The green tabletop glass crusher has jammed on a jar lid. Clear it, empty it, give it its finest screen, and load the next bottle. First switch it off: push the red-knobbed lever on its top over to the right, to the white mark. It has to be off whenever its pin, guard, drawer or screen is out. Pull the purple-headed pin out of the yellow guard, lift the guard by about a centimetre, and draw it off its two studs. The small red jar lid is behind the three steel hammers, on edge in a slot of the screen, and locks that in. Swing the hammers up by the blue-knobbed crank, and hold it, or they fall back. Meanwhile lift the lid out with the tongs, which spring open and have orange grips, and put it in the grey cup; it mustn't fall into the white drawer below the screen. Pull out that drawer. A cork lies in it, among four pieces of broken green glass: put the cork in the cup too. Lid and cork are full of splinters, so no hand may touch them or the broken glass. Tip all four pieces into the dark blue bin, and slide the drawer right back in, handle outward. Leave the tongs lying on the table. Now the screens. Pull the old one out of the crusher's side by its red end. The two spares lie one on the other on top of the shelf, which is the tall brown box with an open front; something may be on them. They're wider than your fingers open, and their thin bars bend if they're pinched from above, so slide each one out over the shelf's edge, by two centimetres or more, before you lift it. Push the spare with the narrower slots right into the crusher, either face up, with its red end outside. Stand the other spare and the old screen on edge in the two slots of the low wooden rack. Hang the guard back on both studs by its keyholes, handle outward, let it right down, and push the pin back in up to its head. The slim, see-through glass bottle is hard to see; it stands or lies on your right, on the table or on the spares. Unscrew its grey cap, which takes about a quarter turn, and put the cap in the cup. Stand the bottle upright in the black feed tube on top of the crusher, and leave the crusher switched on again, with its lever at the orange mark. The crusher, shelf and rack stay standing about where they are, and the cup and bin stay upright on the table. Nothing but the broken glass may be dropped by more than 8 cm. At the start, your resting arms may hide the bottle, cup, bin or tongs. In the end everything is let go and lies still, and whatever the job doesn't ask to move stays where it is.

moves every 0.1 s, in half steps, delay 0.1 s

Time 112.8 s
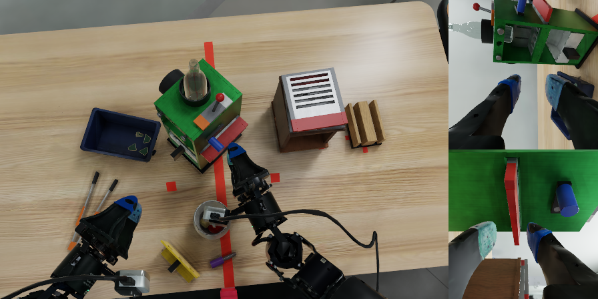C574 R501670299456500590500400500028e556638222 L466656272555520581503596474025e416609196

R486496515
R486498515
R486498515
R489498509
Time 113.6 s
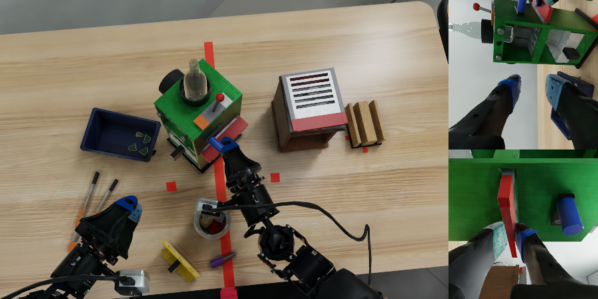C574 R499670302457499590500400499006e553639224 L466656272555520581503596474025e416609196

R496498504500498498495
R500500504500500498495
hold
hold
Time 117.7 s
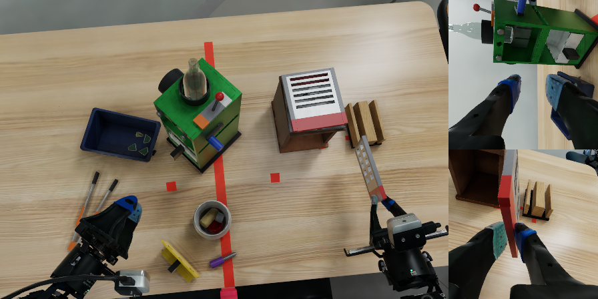C574 R567672278485533593596481522006e581616192 L466656272555520581503596474025e416609196

R569496555503512514495
R547496535501508508495
R534496542500506504495
R526498559497506508495
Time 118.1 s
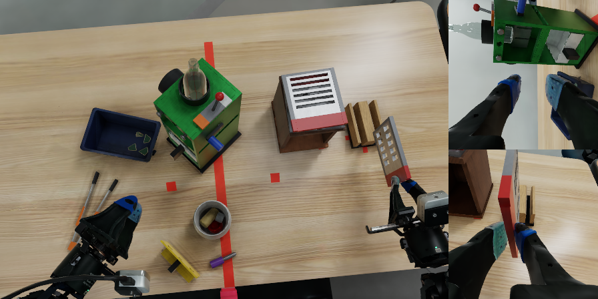C574 R577673287486533593598493518006e582619199 L466656272555520581503596474025e416609196

R528496577499508508495
R521496548500506504495
R508498541
R499502544
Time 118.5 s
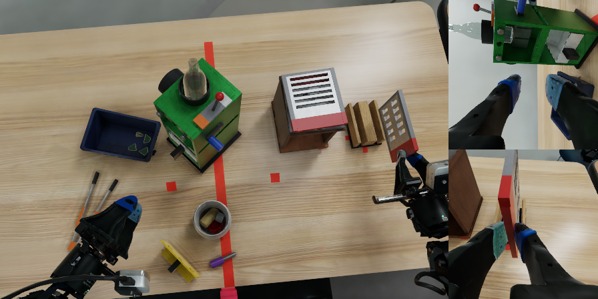C574 R580672298487533593599497515006e581622207 L466656272555520581503596474025e416609196

R499496552502502502495
R498498542
R501504528
R500512518
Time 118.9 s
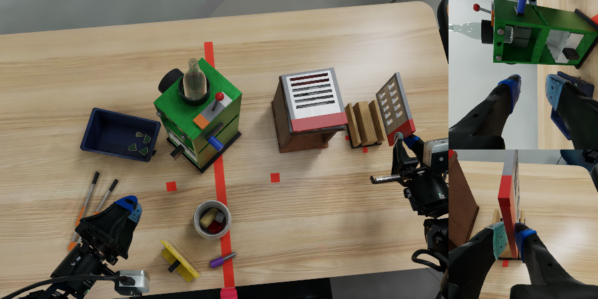C574 R580672307486533593599498515006e580625213 L466656272555520581503596474025e416609196

R501516510
R499518506
R501514506
R501514506
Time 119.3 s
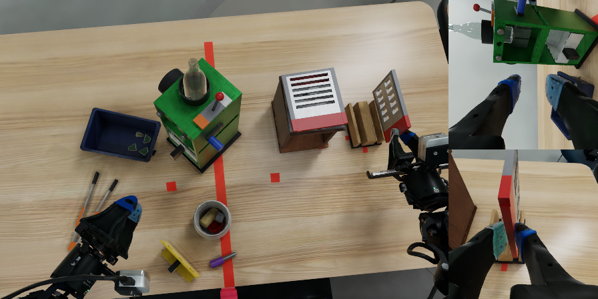C574 R580675309487533593599498515006e578626216 L466656272555520581503596474025e416609196

R502514504
R502512504
R502506502
hold
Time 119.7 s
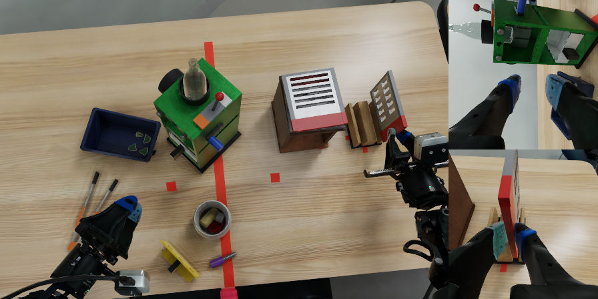C574 R579677310487534593599498515006e577628218 L466656272555520581503596474025e416609196

hold
hold
hold
hold
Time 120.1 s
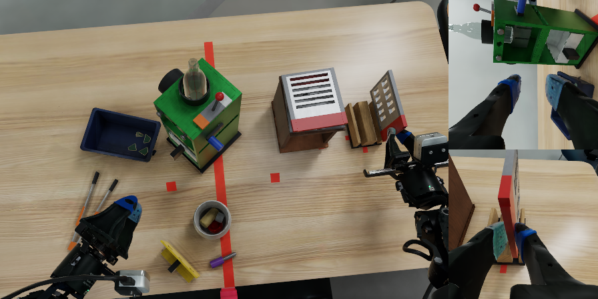C574 R579677310487533593599499515006e577628218 L466656272555520581503596474025e416609196

hold
hold
hold
R500514496
R498530496
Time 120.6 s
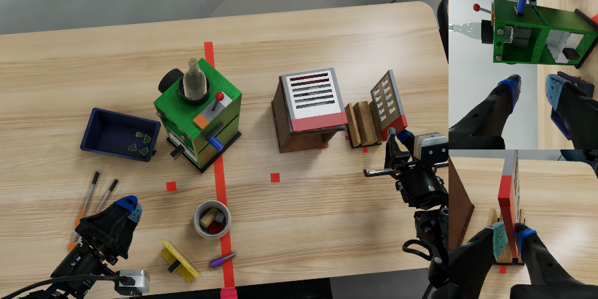C574 R580677310487533594599498514006e576628218 L466656272555520581503596474025e416609196

R498538498
R500530502
R504522502
R502512502
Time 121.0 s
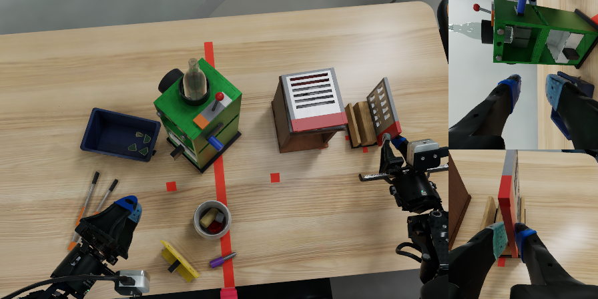C574 R580683309487533594599498514006e574630221 L466656272555520581503596474025e416609196

R502510502
R502510504
R502514502
R502514502
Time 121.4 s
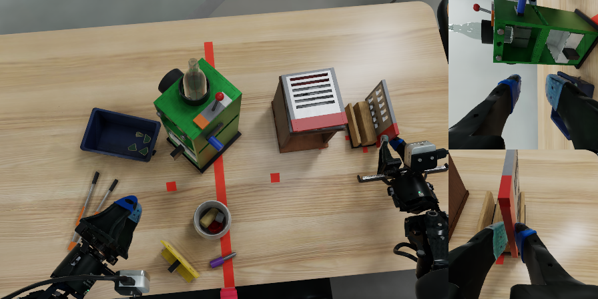C574 R580686309487533594599498514006e572631224 L466656272555520581503596474025e416609196

R502514502
R502508502
R502504502498500500518
R500504500496498500518
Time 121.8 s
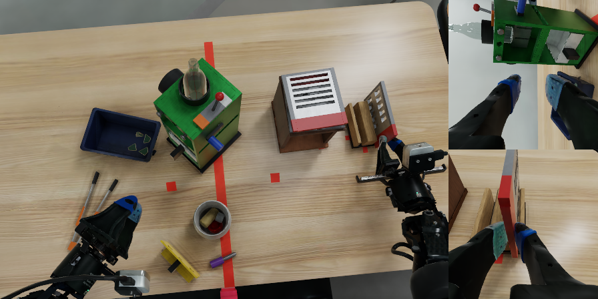C574 R580688310487532594599498514007e570631227 L466656272555520581503596474025e416609196

R500504500496498500514
R500504500
R500504500
hold
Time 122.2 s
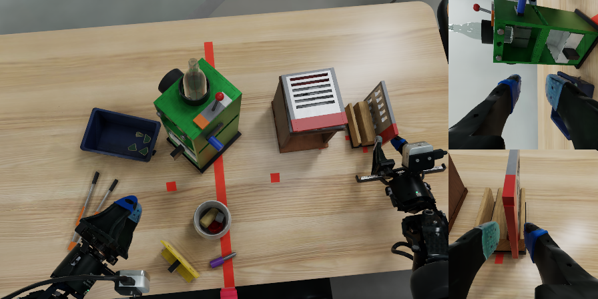C574 R579688310487533594599499514023e570631227 L466656272555520581503596474025e416609196

hold
hold
hold
hold
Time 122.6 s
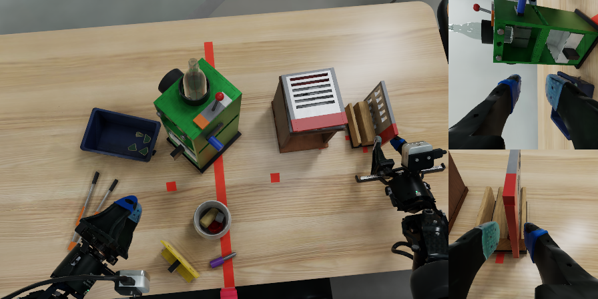C574 R579688310487533593599499515023e571631226 L466656272555520581503596474025e416609196

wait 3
R503488472
R506478444
R507482452
R499458452492500499500
R494424443486502499500
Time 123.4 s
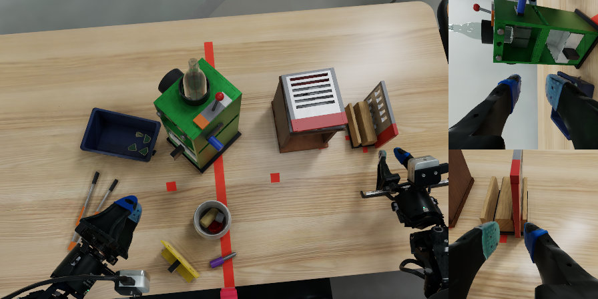C574 R580686302486536592599498516023e576628216 L466656272555520581503596474025e416609196

R470400461478498496500
R439394488472496497500
R413396529474496499493
R402408554476494500493
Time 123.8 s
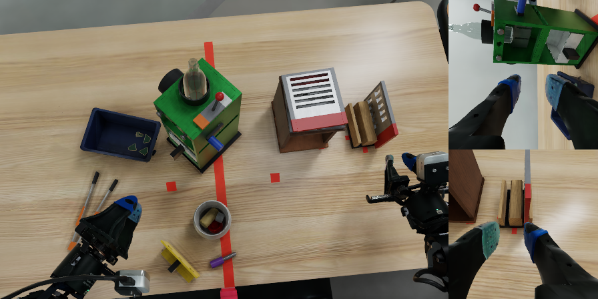C574 R576672297489552585599497514022e584619206 L466656272555520581503596474025e416609196

R413430561486494503500
R434450557490498501500
R442464550488500501500
R458472534
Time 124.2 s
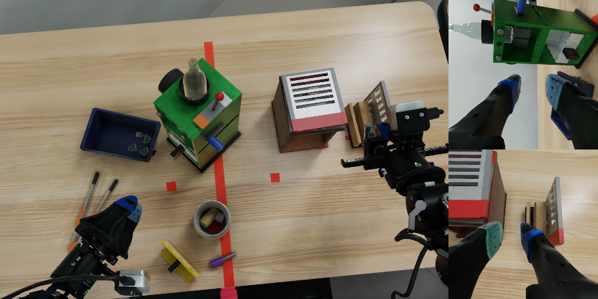C574 R562661307490564576599498515016e585619216 L466656272555520581503596474025e416609196

R460472536496498502500
R454478539488500499500
R442468554490500501500
R462476538
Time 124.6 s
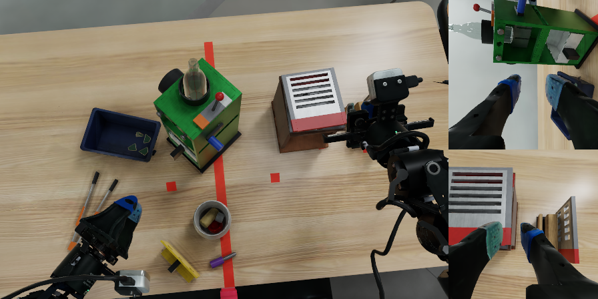C574 R554656314490569572599498516016e582621226 L466656272555520581503596474025e416609196

R464484540492500501500
R461492546486500499500
R445484561486498501500
R466488541492500501500
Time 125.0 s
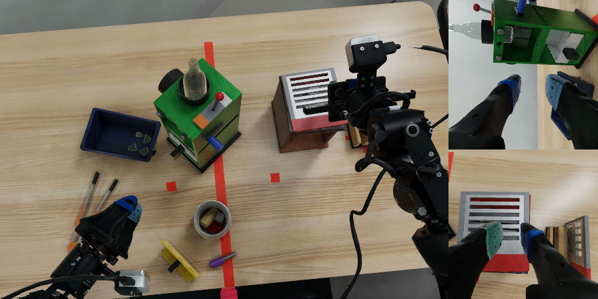C574 R547653323490574566599498516016e575623239 L466656272555520581503596474025e416609196

R469502543492500501500
R471518551486500499500
R457520564484498500500
R474510541490500499500
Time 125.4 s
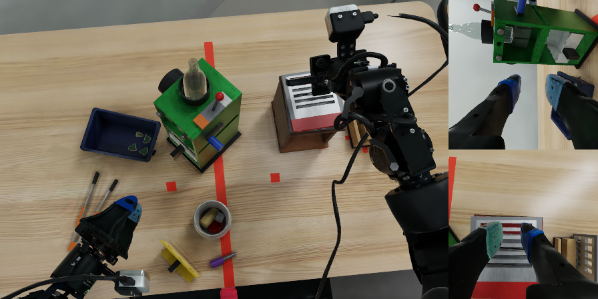C574 R541654332491580560599499517016e566621250 L466656272555520581503596474025e416609196

R484524535492502499500
R488536539490500499500
R482540538490500501500
R489522525
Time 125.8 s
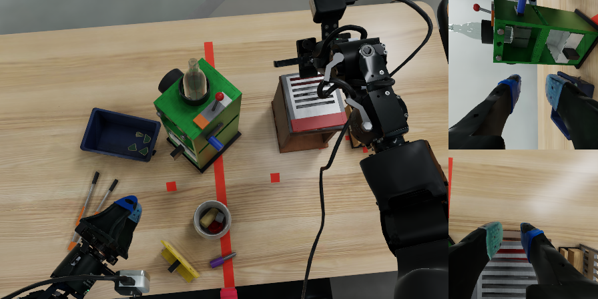C574 R538660340491584554599499517016e557617258 L466656272555520581503596474025e416609196

R495524510
R495528506
R492530503
R492522503
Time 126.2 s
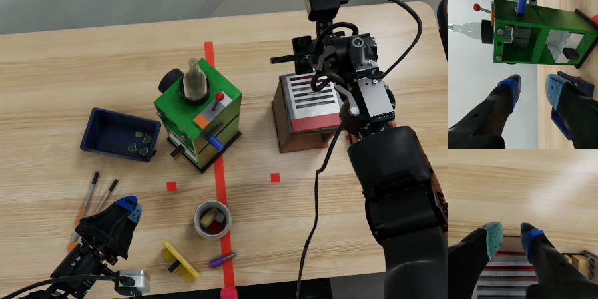C574 R538664342492584553599499516016e553615261 L466656272555520581503596474025e416609196

R494514503
R494508495
R495502489
R493500485
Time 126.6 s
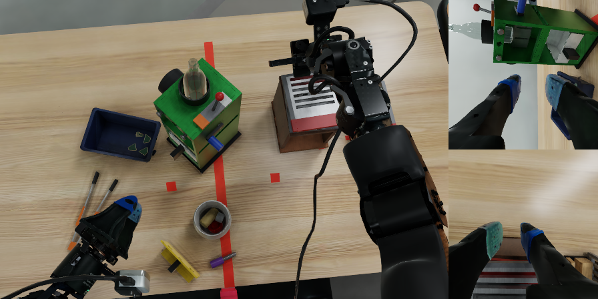C574 R537667343492584553599500517016e551615262 L466656272555520581503596474025e416609196

R500504482
R497502488
R497504492
R496502498
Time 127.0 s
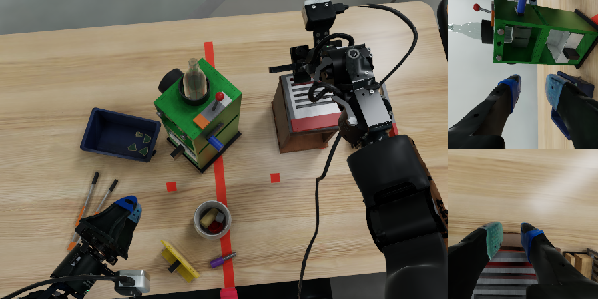C574 R537667340492584553598498518016e554617259 L466656272555520581503596474025e416609196

hold
hold
hold
hold
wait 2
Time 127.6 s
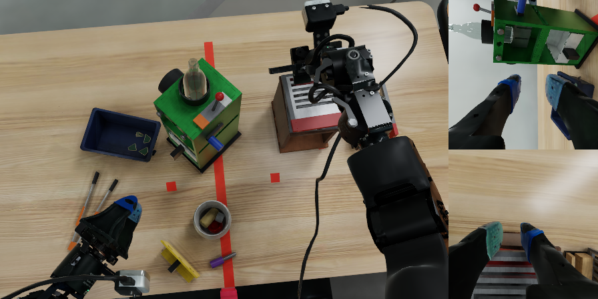C574 R537667340492584553598499517016e554618259 L466656272555520581503596474025e416609196

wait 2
R503502490498500500500
R508504483
R513504473
R513502469
R508502465
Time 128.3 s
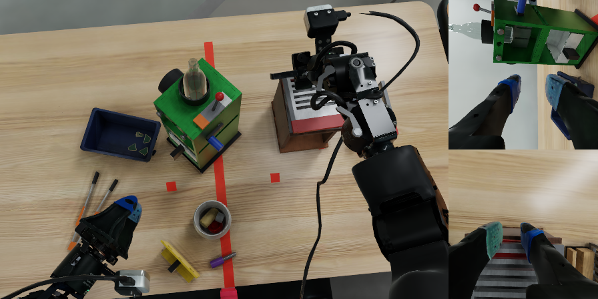C574 R538667337491584553599499517016e557620256 L466656272555520581503596474025e416609196

R508504463
R508506461
R508508461
R507498475
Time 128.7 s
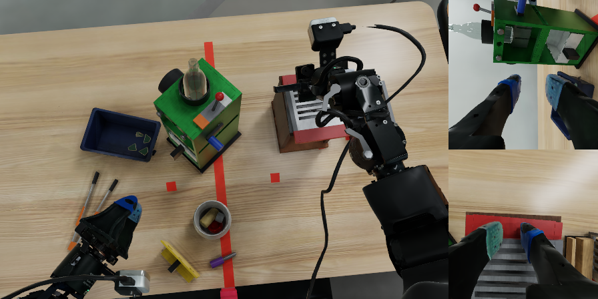C574 R539667331491584554599499517016e562623251 L466656272555520581503596474025e416609196

R503488486
R503472490
R505456492
R505466492507496487500
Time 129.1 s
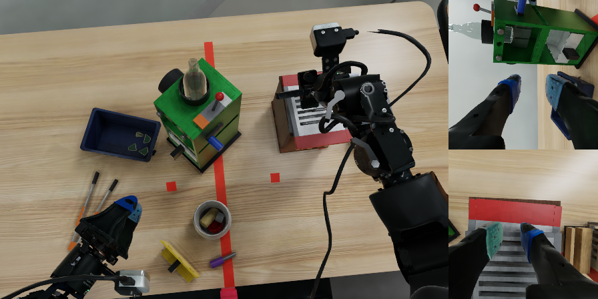C574 R539664327491585552599500517016e564623249 L466656272555520581503596474025e416609196

R505482492513492473500
R500494480516488465500
R499500468514488463500
R500496458514488463500
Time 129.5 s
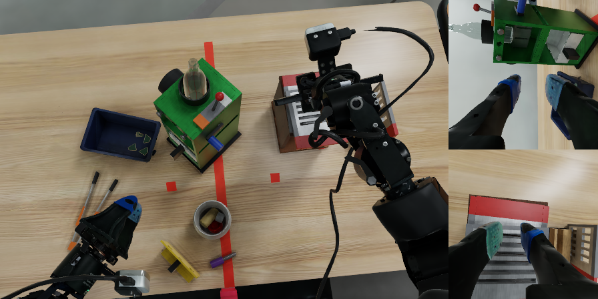C574 R540659325503580559596481520016e567623247 L466656272555520581503596474025e416609196

R499492454514488465500
R498492445514486465500
R498494441514486465500
R497496435514488465512
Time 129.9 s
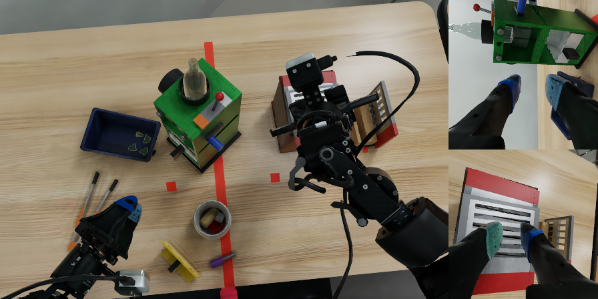C574 R541657318516572567588459523016e570623243 L466656272555520581503596474025e416609196

R497496433514488465512e510516461
R495496433514486465507e505522454
R495502431511488467500
R493504433511488467500
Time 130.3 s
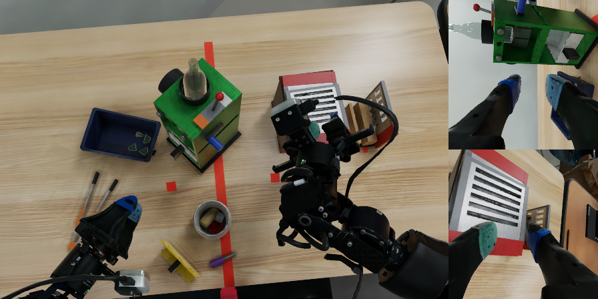C574 R542655305529556578571433521027e573626236 L466656272555520581503596474025e416609196

R495506435511488467500
R496508441512488465500e492524439
R498512445512488465500e487528430
R497522451509490467500
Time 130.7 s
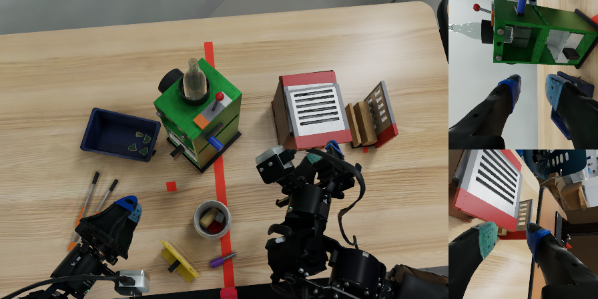C574 R541654293534539586551416518027e573629228 L466656272555520581503596474025e416609196

R500522462512490465500
R497528474512490465500
R496534479512490465500e475518453
R496538496512490463500e466522456
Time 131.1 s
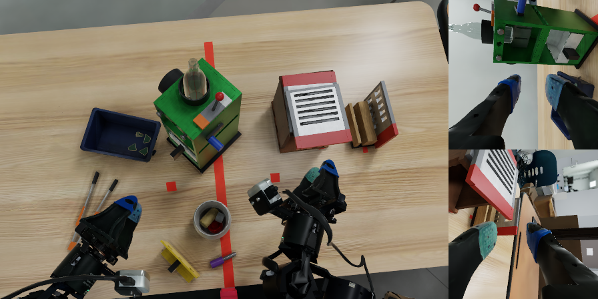C574 R540657287535521591530405511027e571632220 L466656272555520581503596474025e416609196

R502544502509494467500
R503530508506496477500
R499520512506496484500
R494512517507494489500e475510487
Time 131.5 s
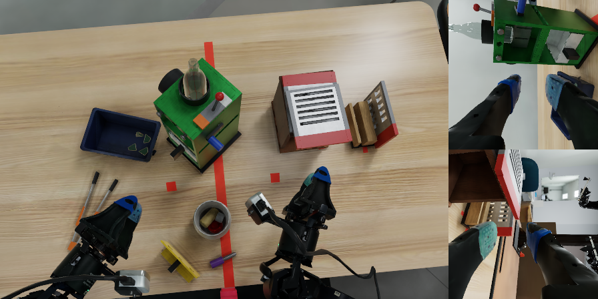C574 R541664287534511593512401507027e566635215 L466656272555520581503596474025e416609196

R494514516505494488500e475510485
R503516508503500490500
R501514508503498490500
R497512510503496490500
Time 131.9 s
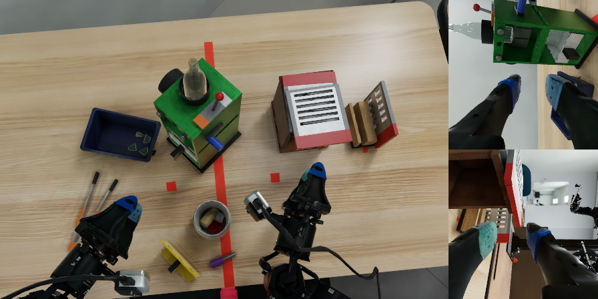C574 R540667289532505595505400503027e562636214 L466656272555520581503596474025e416609196

R497508514505496490500
R495506510505498492500
R495500508
R495498506
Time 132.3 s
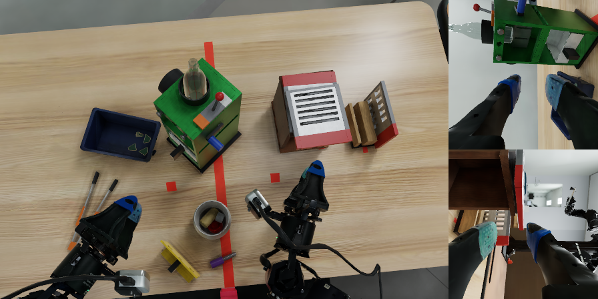C574 R540668291531501595500400501027e561637215 L466656272555520581503596474025e416609196

R496498504
R498498504
R496496504
R498498502
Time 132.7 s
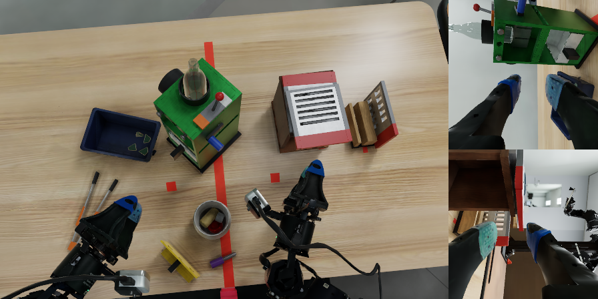C574 R540668291531500595500400501027e560637216 L466656272555520581503596474025e416609196

hold
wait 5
R504494517
R507492531500502500500
R507492529
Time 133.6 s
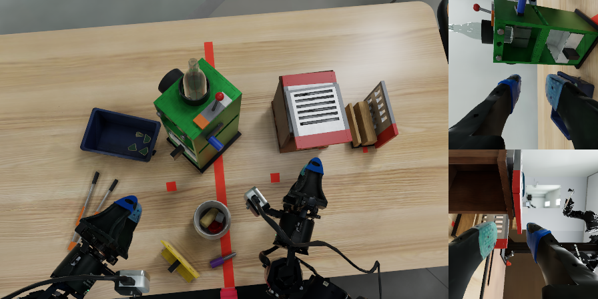C574 R539668293530500595500400500027e560637217 L466656272555520581503596474025e416609196

R512496523
R512500521
R514498524
R512500519
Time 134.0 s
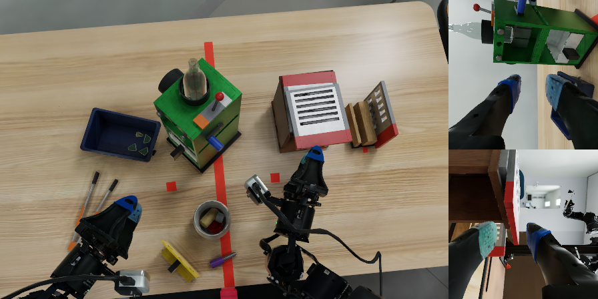C574 R540667298531500595500400500027e560637219 L466656272555520581503596474025e416609196

R512500515
R512500515
R512500517
R514500518
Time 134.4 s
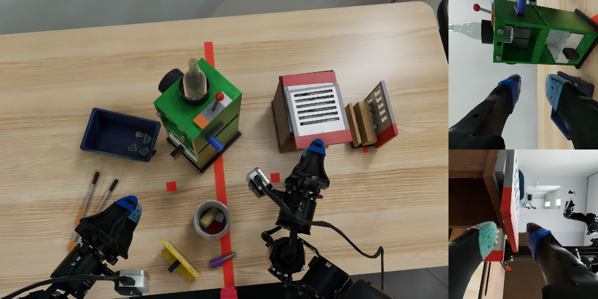C574 R541666301530500595500400500027e560637221 L466656272555520581503596474025e416609196

R511500511
R510500505500502498473
R508502501500502500473
R508502501500502500485
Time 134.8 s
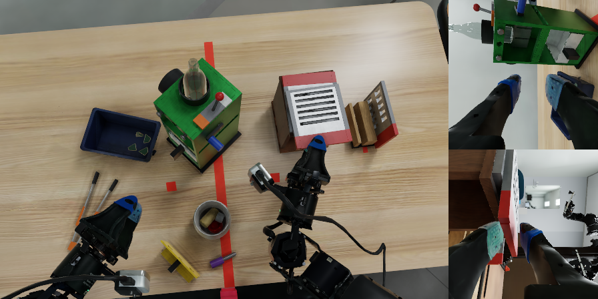C574 R541667302531500595500400500011e560637222 L466656272555520581503596474025e416609196

R506500501500502500495
R506500501500502500495
R506500501500502500495
R504500500
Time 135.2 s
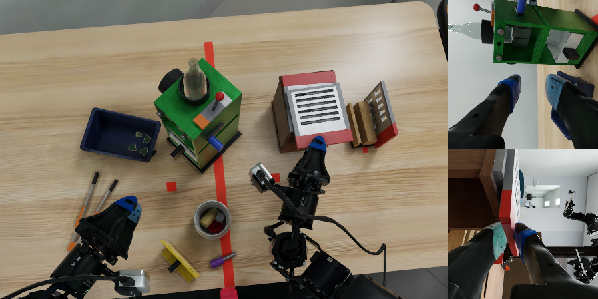C574 R542667302531499595500400500006e560637222 L466656272555520581503596474025e416609196

hold
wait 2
R503476494500500502495
R505452486500500504495
R515444492500500520495
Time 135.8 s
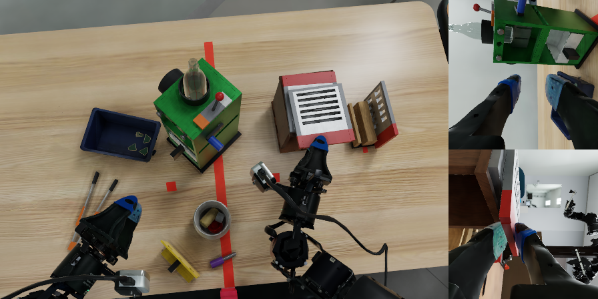C574 R543664302532501595500400501006e562636222 L466656272555520581503596474025e416609196

R520456500496500536495
R523460506496500540495
R521460506498498538495
R521466506498498538495e528484479
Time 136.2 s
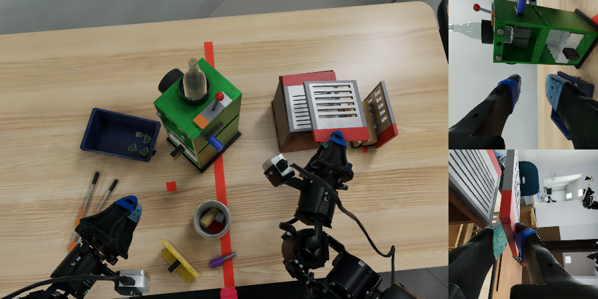C574 R547658302533510594519402504006e569633219 L466656272555520581503596474025e416609196

R521468506498498538495e523486476
R523474506498500538495
R523476508498500538495
R523480508498500538495
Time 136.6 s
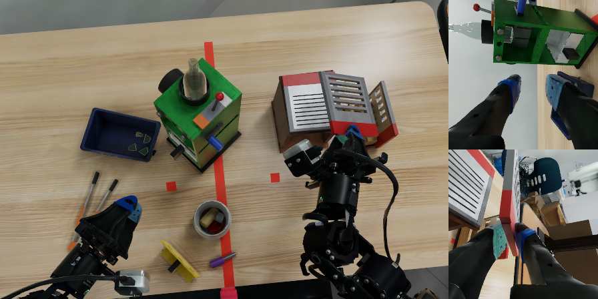C574 R552654303527525593548413509006e575629216 L466656272555520581503596474025e416609196

R523484508500500536495
R525492509500500536495e510490477
R525498509498500536495e505494474
R527504507498500538495
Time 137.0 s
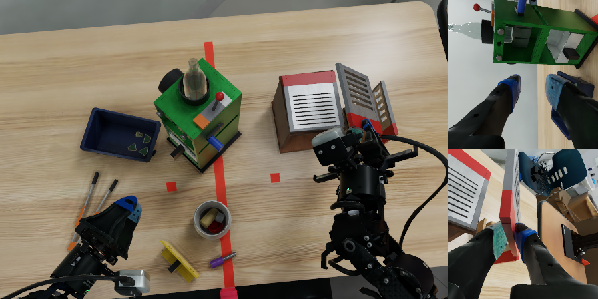C574 R557653305521533592567427511006e579626214 L466656272555520581503596474025e416609196

R523510506498500538495
R527518507496500534495
R529524507494500534495
R531530507496500534495
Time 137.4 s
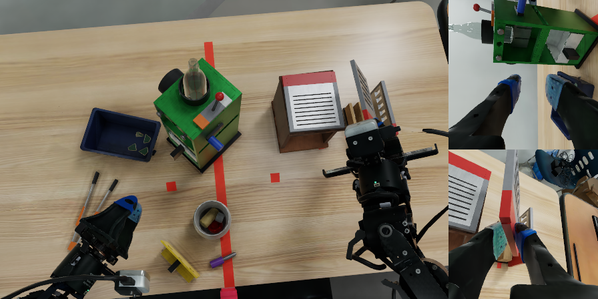C574 R561655306511540591585449512006e580625211 L466656272555520581503596474025e416609196

R533534507496502536495
R532542505494502536495
R529544507494502536495
R527544507496502534495
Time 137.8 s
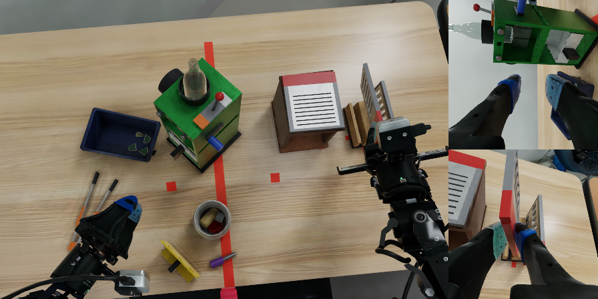C574 R567664307498546589596476515006e579625210 L466656272555520581503596474025e416609196

R523534510499504530495
R519528508498502524495
R509514507501500514495
R505510507503502506495
